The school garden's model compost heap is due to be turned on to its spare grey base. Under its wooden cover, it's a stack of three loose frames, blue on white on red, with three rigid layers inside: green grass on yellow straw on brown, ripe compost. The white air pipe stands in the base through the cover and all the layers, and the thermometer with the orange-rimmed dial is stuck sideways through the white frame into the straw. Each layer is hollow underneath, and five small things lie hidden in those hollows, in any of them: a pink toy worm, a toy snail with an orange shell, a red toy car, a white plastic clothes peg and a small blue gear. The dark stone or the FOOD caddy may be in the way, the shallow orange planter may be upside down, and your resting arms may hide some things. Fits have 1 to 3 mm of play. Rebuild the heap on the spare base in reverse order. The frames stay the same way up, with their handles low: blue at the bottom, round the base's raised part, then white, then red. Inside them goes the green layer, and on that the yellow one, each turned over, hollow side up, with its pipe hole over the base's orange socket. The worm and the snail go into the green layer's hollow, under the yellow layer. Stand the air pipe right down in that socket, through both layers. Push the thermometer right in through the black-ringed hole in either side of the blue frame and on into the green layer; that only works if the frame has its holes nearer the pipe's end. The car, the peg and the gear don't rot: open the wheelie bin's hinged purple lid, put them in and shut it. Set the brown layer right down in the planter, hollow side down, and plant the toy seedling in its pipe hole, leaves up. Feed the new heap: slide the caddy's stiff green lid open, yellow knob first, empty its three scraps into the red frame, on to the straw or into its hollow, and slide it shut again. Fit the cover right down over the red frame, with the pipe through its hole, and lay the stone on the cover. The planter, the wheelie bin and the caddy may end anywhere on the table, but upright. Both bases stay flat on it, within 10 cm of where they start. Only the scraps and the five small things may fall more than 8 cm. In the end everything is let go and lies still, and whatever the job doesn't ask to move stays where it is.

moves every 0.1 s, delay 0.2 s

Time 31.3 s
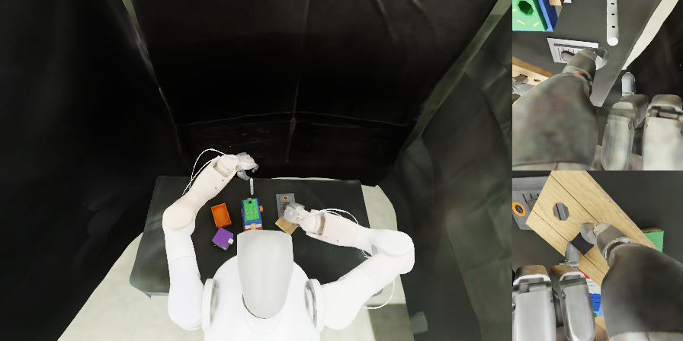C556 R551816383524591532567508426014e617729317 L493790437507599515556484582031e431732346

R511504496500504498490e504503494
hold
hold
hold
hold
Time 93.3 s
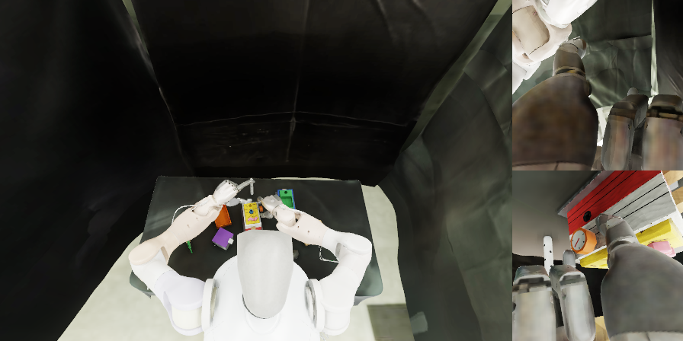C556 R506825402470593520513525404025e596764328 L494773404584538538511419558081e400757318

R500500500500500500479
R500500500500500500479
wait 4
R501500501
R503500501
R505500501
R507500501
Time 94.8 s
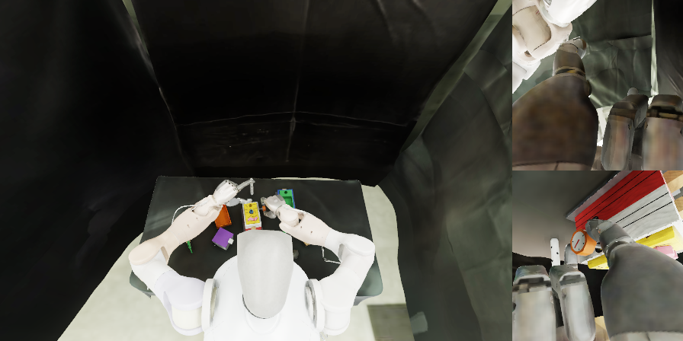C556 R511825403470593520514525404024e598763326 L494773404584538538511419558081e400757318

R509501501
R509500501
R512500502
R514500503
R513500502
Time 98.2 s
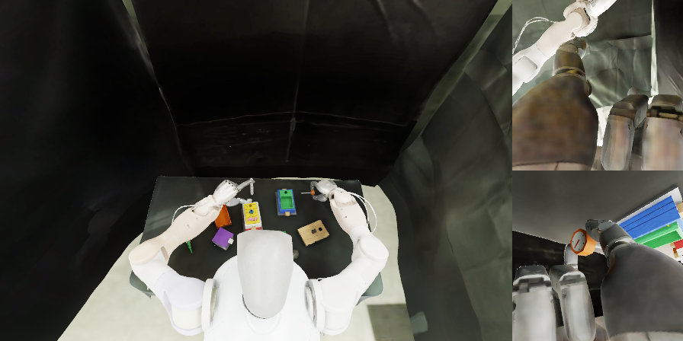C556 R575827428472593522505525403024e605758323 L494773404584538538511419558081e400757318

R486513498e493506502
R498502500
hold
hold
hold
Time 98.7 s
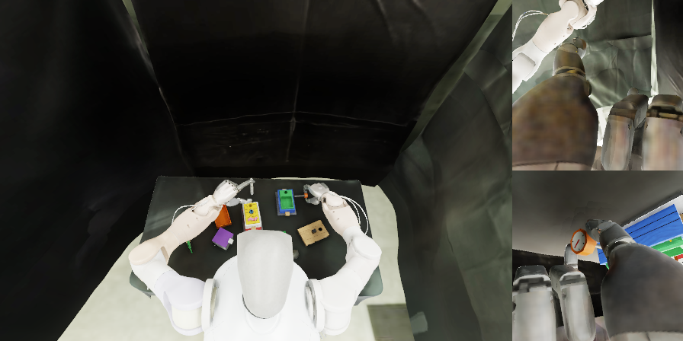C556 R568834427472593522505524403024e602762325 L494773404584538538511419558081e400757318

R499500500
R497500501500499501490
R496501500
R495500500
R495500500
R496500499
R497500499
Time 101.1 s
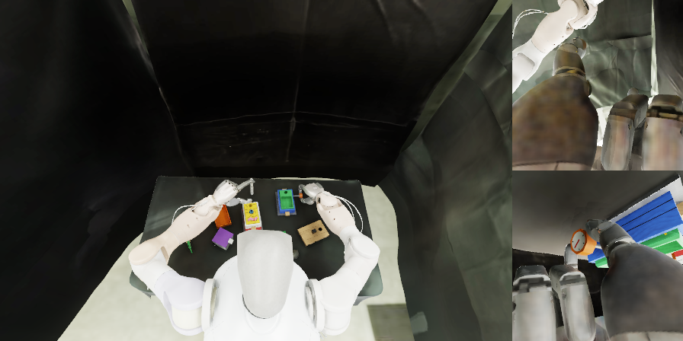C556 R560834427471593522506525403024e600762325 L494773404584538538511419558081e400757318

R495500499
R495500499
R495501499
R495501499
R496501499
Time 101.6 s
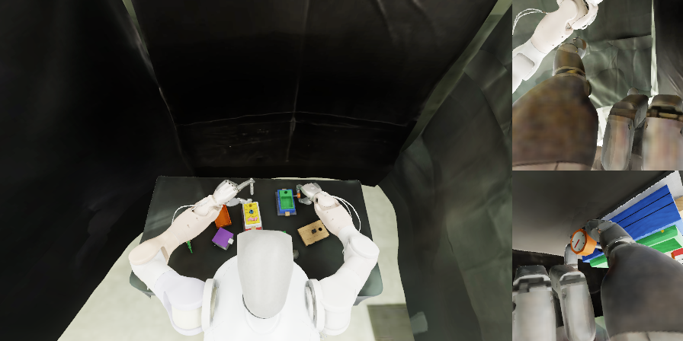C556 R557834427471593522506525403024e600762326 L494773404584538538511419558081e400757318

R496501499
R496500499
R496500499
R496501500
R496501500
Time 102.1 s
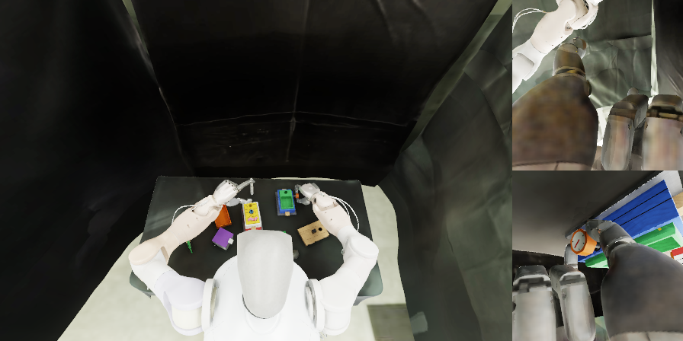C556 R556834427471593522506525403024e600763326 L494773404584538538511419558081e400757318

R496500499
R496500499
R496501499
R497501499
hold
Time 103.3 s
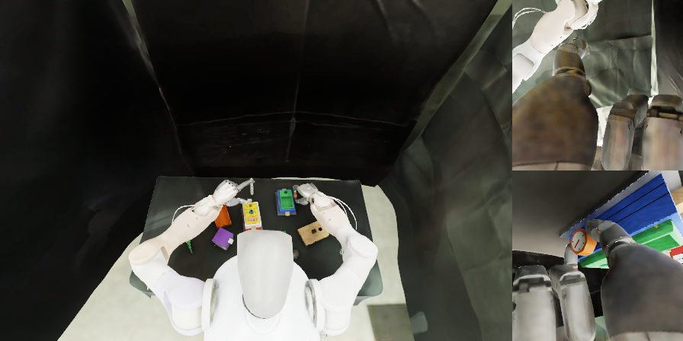C556 R553834427471593522506525403027e599763326 L494773404584538538511419558081e400757318

R503499499500500500512
R503498499500500500509
R502496500
R501493499
R501490498
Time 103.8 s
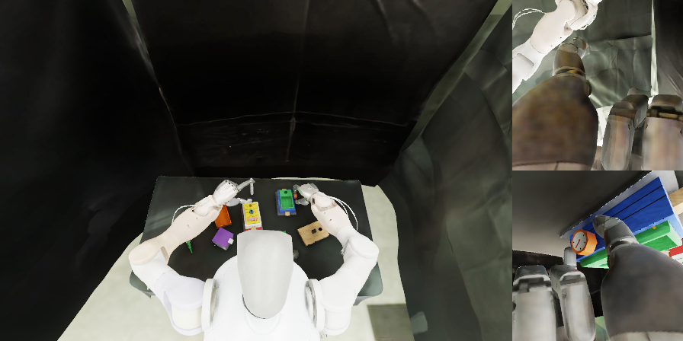C556 R554834426471593521506524403040e601762325 L494773404584538538511419558081e400757318

R502488498
R502483497
R502479496
R503475495
R503471493
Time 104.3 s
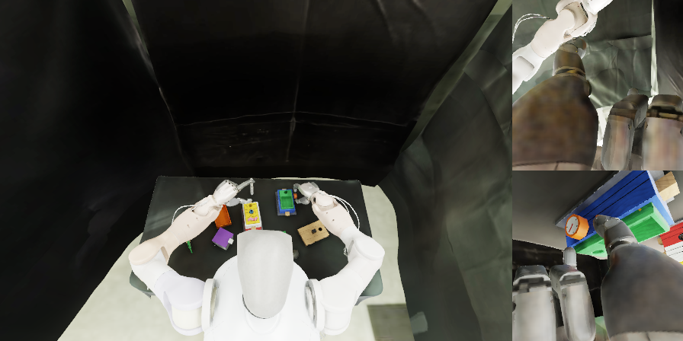C556 R554826424471593521506524403040e605759323 L494773404584538538511419558081e400757318

R502482496
R502496500
hold
hold
hold
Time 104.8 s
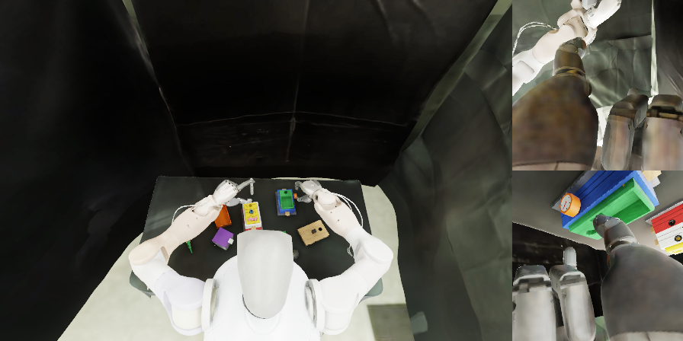C556 R555819422471593522506525403040e609756321 L494773404584538538511419558081e400756318

hold
L502501499499501502500e499498501
L506505495497504506500e498493503
L509509490495508511500e497487506
L509513485492511516500e496481507
L505516482490512520500e495477507
L499519478489512522500e495473506
L491520476488511523500e495472505
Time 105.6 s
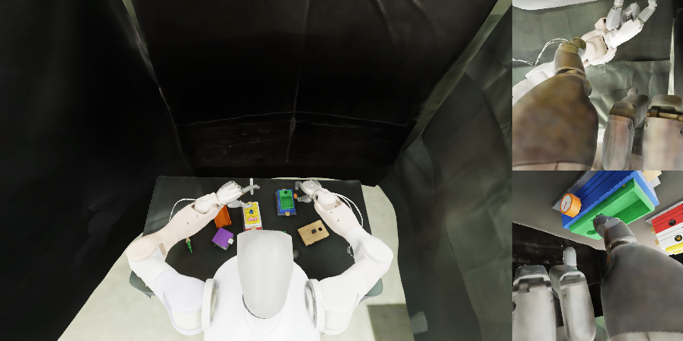C556 R555819422471593522506525403040e609756321 L498780397576562519539433563081e399749321

L483518476487510524500e495472503
L478515477487508523500e495473501
L475512478488506521500e496476500
L476509481489504518500e496480498
L480505486492503513500e497485498
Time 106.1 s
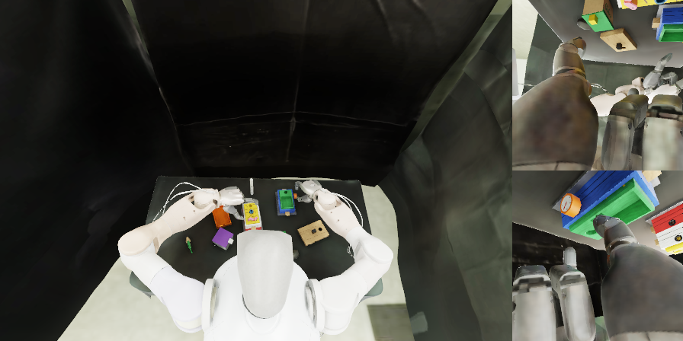C556 R555819422471593522506525403040e609756321 L488791384543590490572473564081e396736322

L488502492496502507500e498491498
L496500498e499497499
L499500499
hold
hold
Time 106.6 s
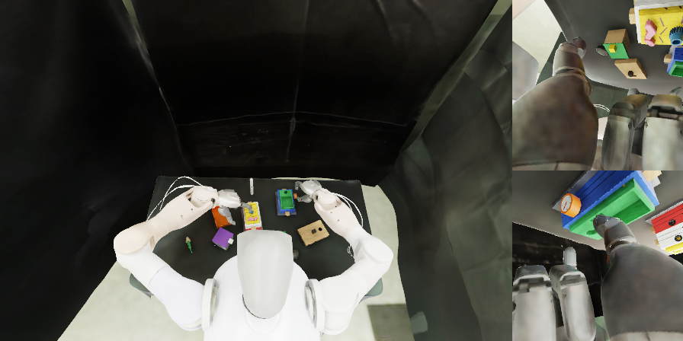C556 R555819422471593522506525403040e609756321 L483793380531593482576487563081e396731323

hold
L503504497499500502500e502499503
L511516490496501508500e508499510
L518531480493502516500e515498519
L519542470493504524500e523495526
L513547464496507531500e529493530
L500547463500509536500e535491531
L486542467504511539500e538489530
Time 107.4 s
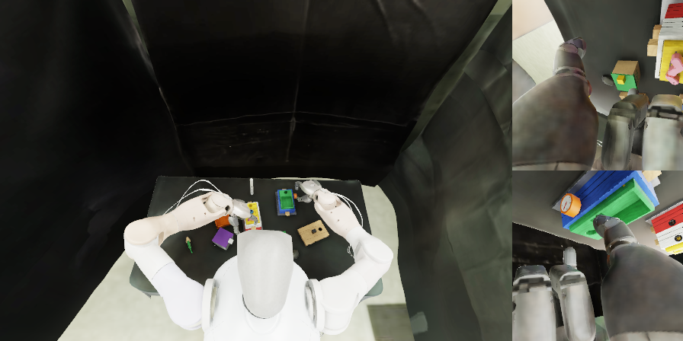C556 R555819422471593522506525403041e609756321 L488811367494596473578521559081e405729331

L475531476509513539500e539488526
L469519485512515536500e537488521
L469508494513515530500e533489516
L476501501511512523500e526491511
L487499503507507513500e516495506
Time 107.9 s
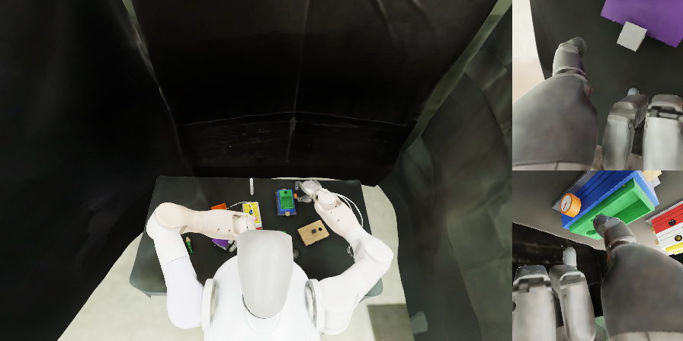C556 R555819422471593522506525403041e609756321 L473827356431572500562560551081e423724343

L496499501503503504500e506498502
hold
hold
hold
hold
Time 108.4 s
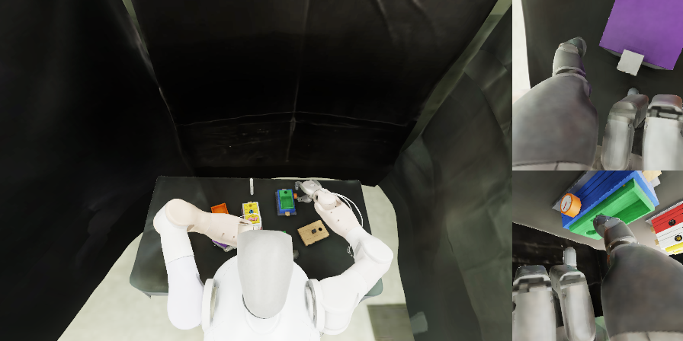C556 R555819422471593522506525403041e609756321 L470827357423564509558563551081e429721345

L498499501500500500463
L496499501500500500463
L496498500500500500487e507487501
L496498500e510484502
L495497502
L493496501
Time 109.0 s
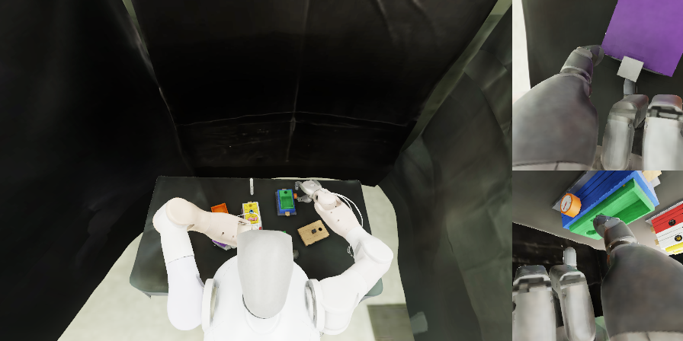C556 R555819422471593522506525403041e609756321 L468826357423563509558563551044e429718345

L492496500
L492496500e503486498
L496492499e507483499
L501487500
L501487500
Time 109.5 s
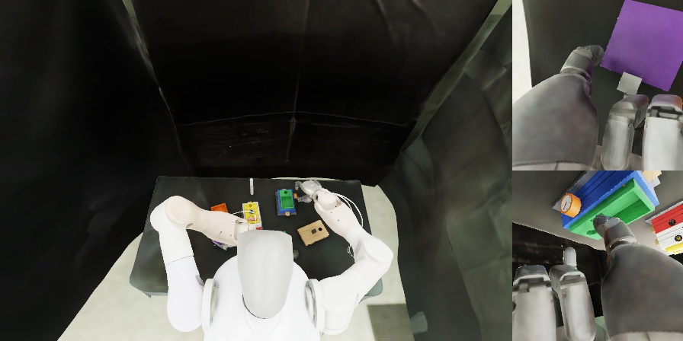C556 R555819422471593522506525403041e609756321 L464823357423563509558563551044e430712344

L500487500
L499486500e504483496
L498486500e505482496
L498487501
L497487501
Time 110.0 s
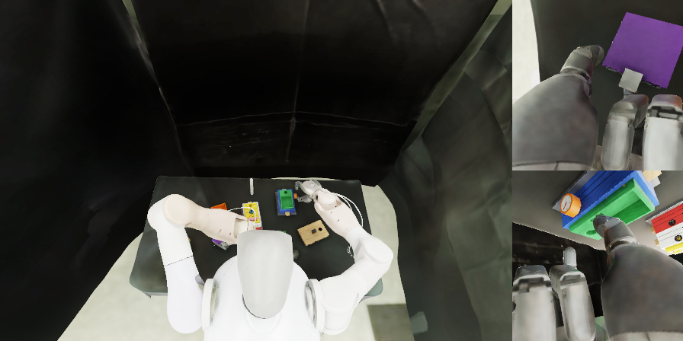C556 R555819422471593522506525403041e609756321 L464816358423563509558563551044e430705342

L496487501
L495488502
L494488503e502485493
L494488503e503484493
L494489503
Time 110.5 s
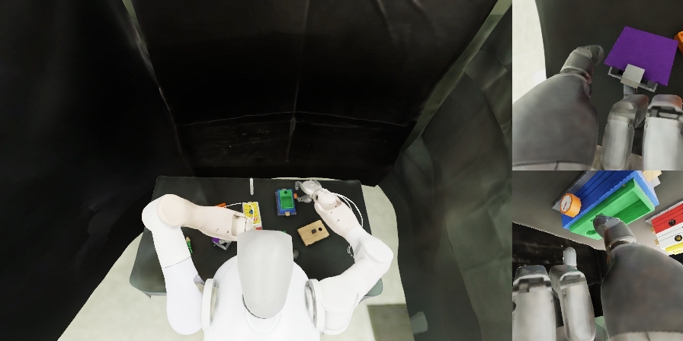C556 R555819422471593522506525403041e609756321 L462809359423563509558563551044e428698338

L493489503
L492490503
L491491504
L490491504
L490491504
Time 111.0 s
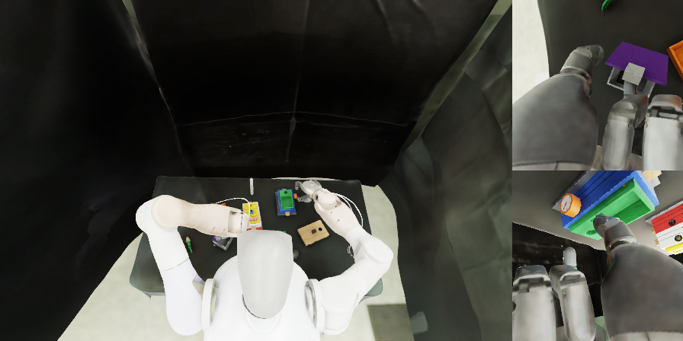C556 R555819422471593522506525403041e609756321 L458804361423563509558563551044e427693334

L490493504
L491494504
L494496503
L494497503
L493497503
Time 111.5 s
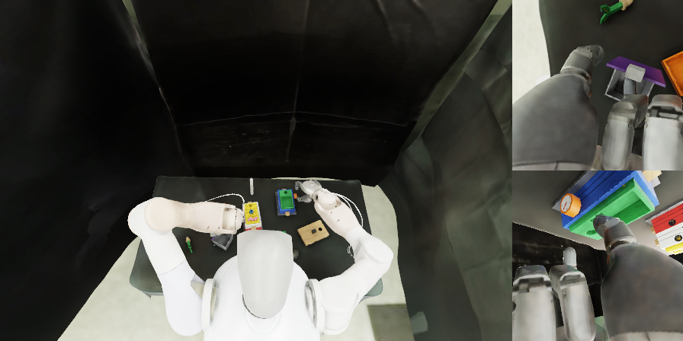C556 R555819422471593522506525403041e609756321 L453800363423563509558563551044e424690331

L493497503
L493498503
L494498503
L494498503
L495499502
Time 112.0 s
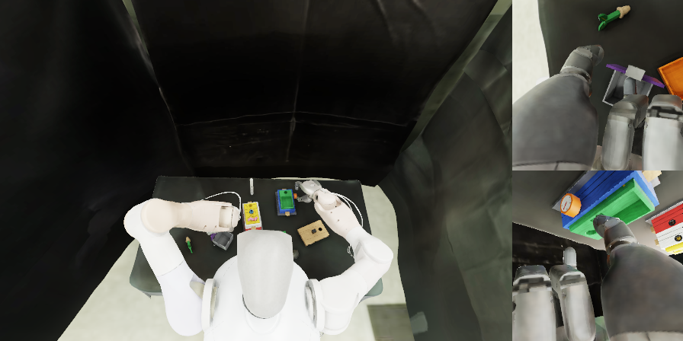C556 R555819422471593522506525403041e609756321 L450799365423563509558563551044e422689329

L495499502
L495499502
L496500502
L497500501
L497499501
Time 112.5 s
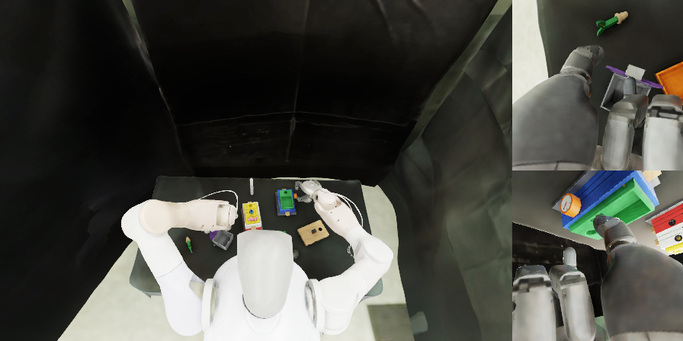C556 R555819422471593522506525403041e609756321 L447798366423563509558563551044e421688328

L496499501
L498500501
L498500501
L497500501
L497500501
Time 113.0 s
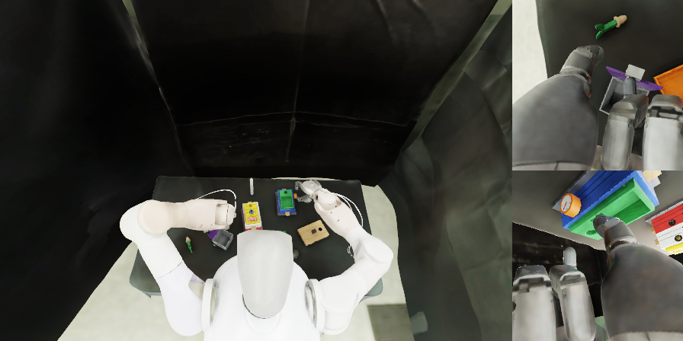C556 R555819422471593522506525403041e609756321 L445798367423563509558563551044e420688328

L497500501
L496501502
L496501502
L497500501
hold
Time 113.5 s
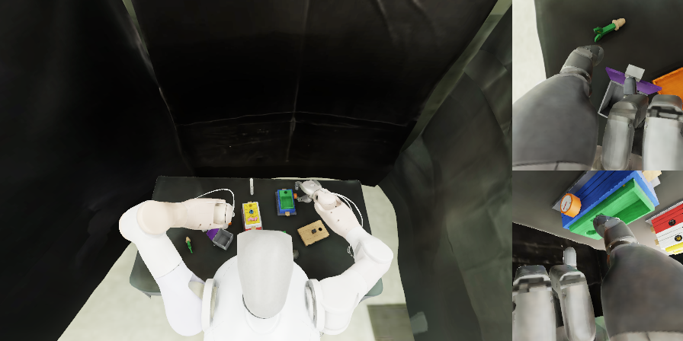C556 R555819422471593522506525403041e609756321 L444798368423563509558563551044e420688327

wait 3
L502500499
L504501499
L504501499
L504501498
L503496499
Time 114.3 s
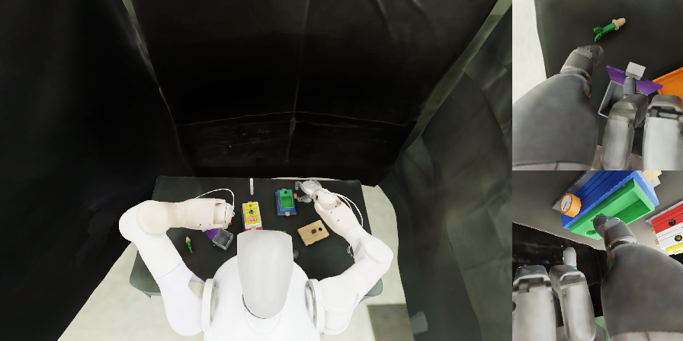C556 R555819422471593522506525403041e609756321 L444798368423563509558563551044e420688327

L501491500
L501486500
L501482499
L500489499
L500498500
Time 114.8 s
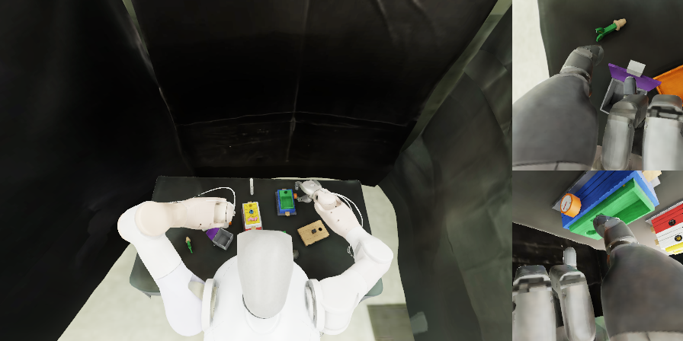C556 R555819422471593522506525403041e609756321 L445793368423563509558563551044e420686325

hold
hold
L494493500e491501494
L481480499e470505479
L471471499e456511468
L475476498e464511472
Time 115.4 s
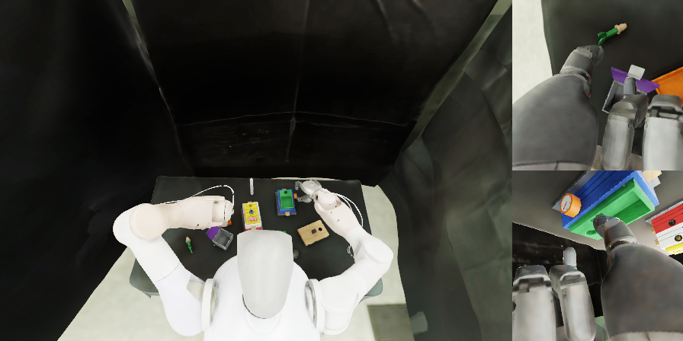C556 R555819422471593522506525403041e609756321 L441788368423563509558564551044e415685322

L490490498e485505487
L499498500
hold
hold
hold
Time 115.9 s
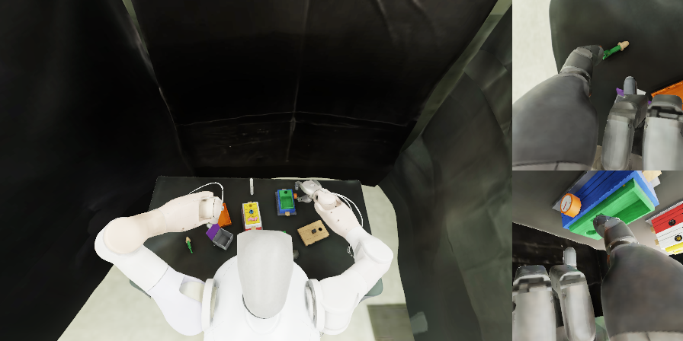C556 R555819422471593522506525403041e607756323 L435782367423563509558563551044e405688314

hold
R480499496498498503500e495501504
R429495481492492508500e484503515
R380488458485485512500e471504525
R365481438481481511500e463503528
R385480431483481507500e465501524
R427486448489486504500e476500516
R473495479496494501500e490500506
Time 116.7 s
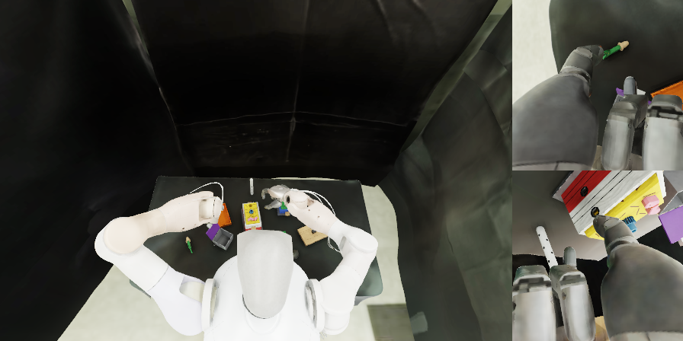C556 R499812399453587488529502404041e597757331 L435782367423563509558563551044e405688314

R496499497
hold
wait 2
R502502500500499500494
R504504501500498500494
R505505501
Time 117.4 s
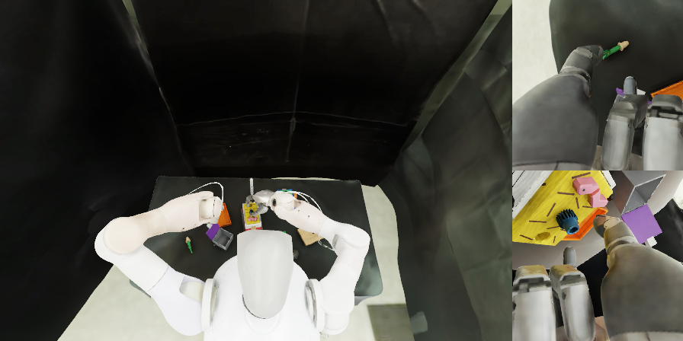C556 R492810394453586482535499406040e592758334 L435782367423563509558563551044e405688314

R504504501500499500500
R503503501
R501503500
R500504500
R500505500
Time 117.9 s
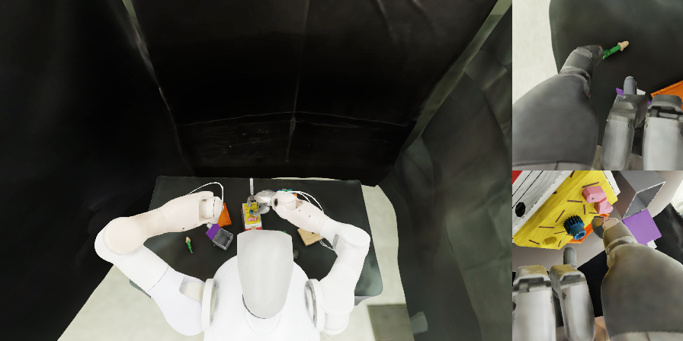C556 R494812394453586481536499407037e592758334 L435782367423563509558563551044e405688314

R500504499
R500503499
R500503500
R500504500
R499504500
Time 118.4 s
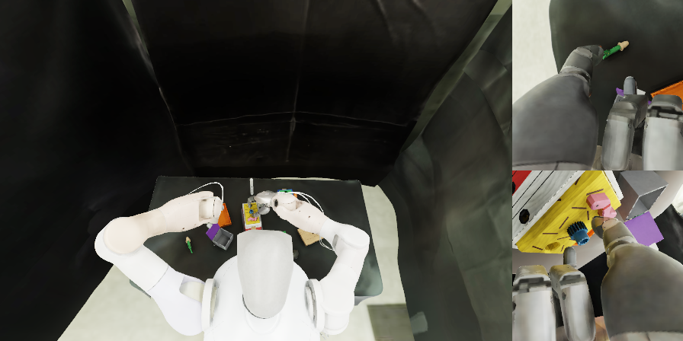C556 R494814394453586481536499407037e592758334 L435782367423563509558563551044e405688314

R498502499500499500494
R498501499500499500494
R498501499500500500491
R498500499500500500494
R497500499500500500491
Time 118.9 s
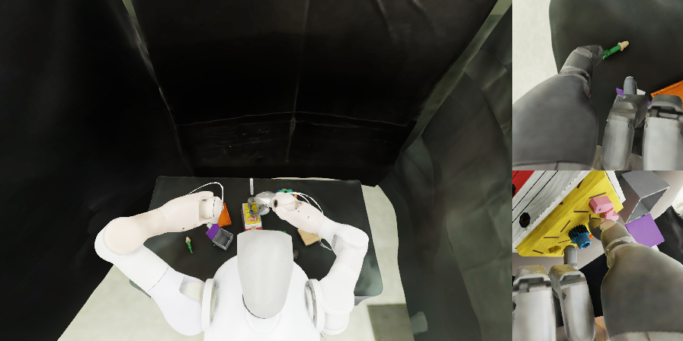C556 R494815394453586481537499407026e591759334 L435782367423563509558563551044e405688314

R497500500500500500494
R499500500500500500482
R500500500500500500485
R500500500500500500489
R500500500500500500489
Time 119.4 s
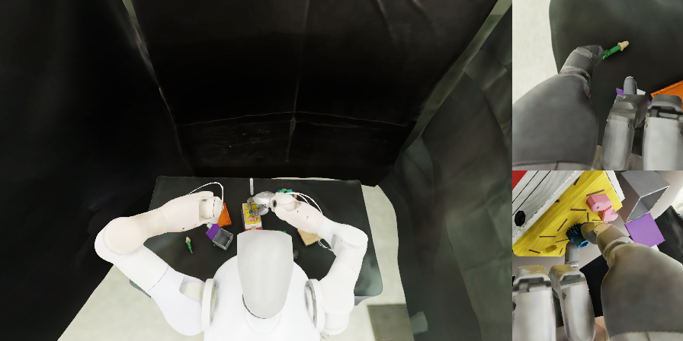C556 R493815394453586481537499407015e591759334 L435782367423563509558563551044e405688314

R500500500500500500489
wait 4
R500498500
R500497500
R500495500
R500493500
R501490500
R501488500
R500483501
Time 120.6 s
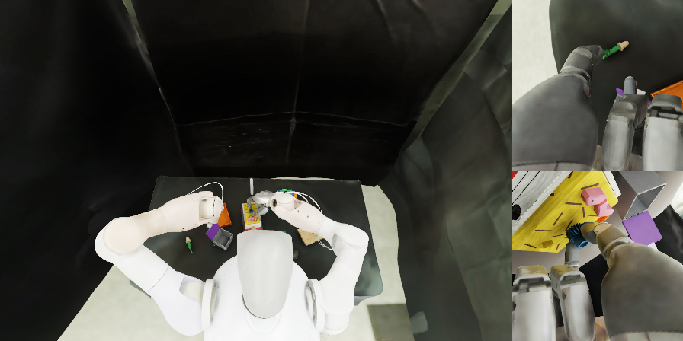C556 R493812394453586481537499407014e592758335 L435782367423563509558563551044e405688314

R500478501
R500486501
R500497500
hold
hold
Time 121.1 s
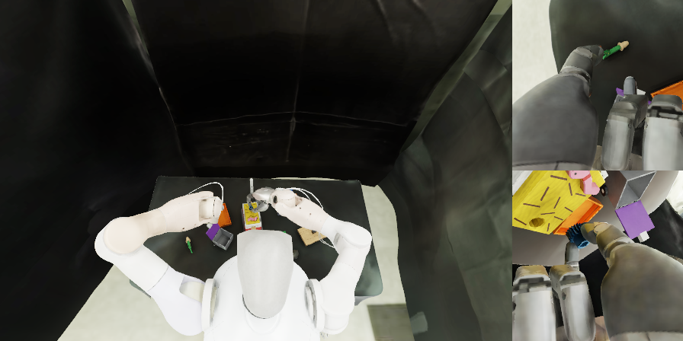C556 R493805394453586481537499407014e592755335 L435782367423563509558563551044e405688314

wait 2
R488504493e495501503
R457515473501499501490e480503509
R429523447501498501491e464505515
R424527428500498500491e456504515
R440524429499499500491e459502512
